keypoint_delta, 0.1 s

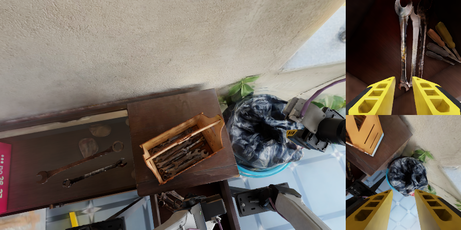R 339 503 134, -18 92 35, 54 -21 82, 40. L 62 801 -108, 5 100 -2, -51 1 -86, 30. Camera 758, 0 95 31, 100 0 0

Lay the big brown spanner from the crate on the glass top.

R505504512499501498504499505 L508510497507498490513498497
